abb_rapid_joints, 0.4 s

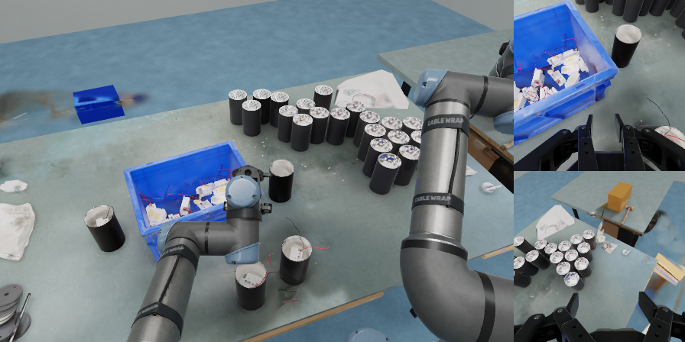R joints -127 -85 -73 -77 81 16, 344 -709 574, 36 -46 -81, -83 -56 -4, 88. L joints -110 -84 -117 -39 88 3, 462 -88 263, 46 -19 -87, -40 -92 -1, 36. Camera -164 113 1103, 66 -24 -71, -34 -94 0
T_ROB_R: MoveAbsJ [-127.0,-85.2,-72.8,-77.0,81.4,16.4], vmax, fine, tool0;
T_ROB_R: g_MoveTo 87.6;
T_ROB_L: MoveAbsJ [-109.8,-84.3,-117.0,-39.2,88.4,3.0], vmax, fine, tool0;
T_ROB_L: g_MoveTo 36.4;

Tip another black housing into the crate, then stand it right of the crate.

T_ROB_L: MoveAbsJ [-101.8,-61.5,-139.0,-40.0,84.7,8.7], vmax, fine, tool0;
